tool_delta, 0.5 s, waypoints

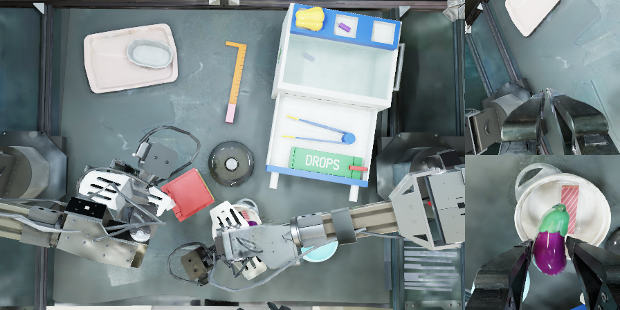R 43 771 -131, 9 99 -12, -49 15 86, 35. L -197 656 19, -33 76 56, 75 57 -33, 0. Camera 861, 3 100 6, 100 -3 0

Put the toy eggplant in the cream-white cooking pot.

R503504532500501499485
